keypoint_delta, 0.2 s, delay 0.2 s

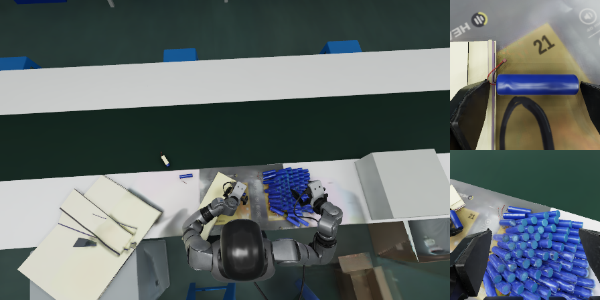R 324 905 184, -36 60 71, 90 4 42, 80. L 71 1088 191, 30 80 53, 87 0 -50, 80. Camera 1104, 0 93 36, 100 0 0

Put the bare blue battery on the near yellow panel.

L501500500476501514521501487
